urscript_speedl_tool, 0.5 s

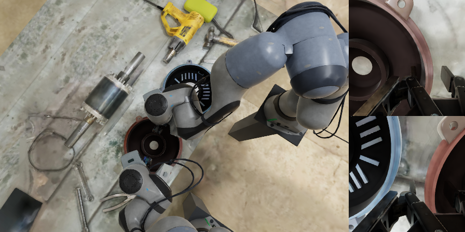R -48 1080 151, 2 100 1, -34 2 -94, 47. L -127 1076 -74, -1 100 0, -36 0 -93, 42. Camera 1130, 0 99 15, 100 0 0

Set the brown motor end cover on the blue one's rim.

speedl(in_tool([-0.001, 0.001, 0.000, 0.00, 0.00, 0.00]), a=5) # right
rq_move(122) # right
speedl(in_tool([0.001, 0.000, -0.002, 0.00, 0.00, 0.00]), a=5) # left
rq_move(133) # left
